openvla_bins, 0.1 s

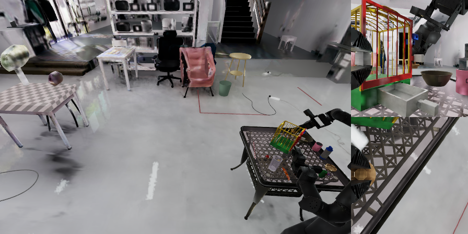R 1101 111 1483, -35 39 85, 80 -35 49, 17. L 944 251 1276, 35 -55 76, 0 81 59, 22. Camera 1055, 0 -81 -59

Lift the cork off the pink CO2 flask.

117 131 133 127 127 128 0 128 128 128 128 128 128 1
